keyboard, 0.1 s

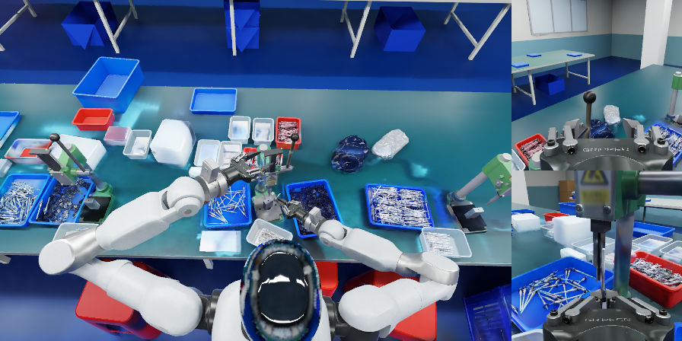R 103 1109 610, -66 31 68, 72 0 70, 6. L 34 711 542, 72 26 64, 66 0 -75, 60. Camera 1273, 0 82 57, 100 -1 0

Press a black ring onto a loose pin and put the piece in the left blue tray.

R> r1 x6 L> w1
